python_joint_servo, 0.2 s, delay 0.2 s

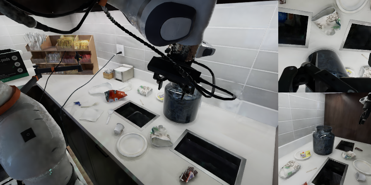R joints 2 -27 -23 -140 8 121 -37, 426 -115 311, 18 23 -96, -25 95 18, 88. Camera 25 -359 570, 60 63 -49, 72 -70 -1
arm.servo_j([0.036, -0.469, -0.403, -2.447, 0.134, 2.116, -0.641])
arm.gripper.move(0.088)

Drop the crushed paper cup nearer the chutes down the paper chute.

arm.servo_j([0.095, -0.341, -0.381, -2.516, 0.129, 2.294, -0.692])
